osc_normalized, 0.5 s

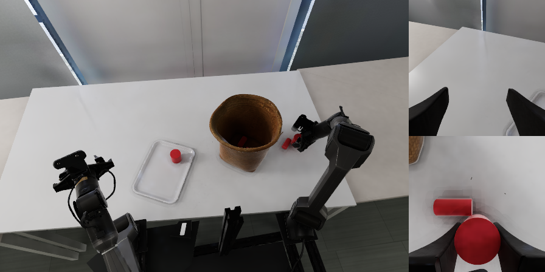R 347 -399 25, 22 31 -92, 77 -64 -2, 44. L 172 393 280, 75 44 -50, 46 -88 -10, 79. Camera -182 21 972, 53 -1 -85, -6 -100 -2

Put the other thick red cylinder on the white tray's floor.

[-0.309, 0.096, 0.161, -0.069, 0.094, 0.008, 1.00, 0.000, 0.000, 0.000, 0.000, 0.000, 0.000, -0.60]
